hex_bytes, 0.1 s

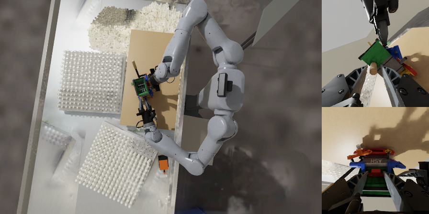R -78 950 210, -47 87 -13, 27 1 -96, 39. L -123 969 109, -28 0 96, 68 71 20, 33. Camera 1167, 0 100 7, 100 0 0

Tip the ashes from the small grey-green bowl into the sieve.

7F67FD8027FD7F87FB86F800800800800800800980
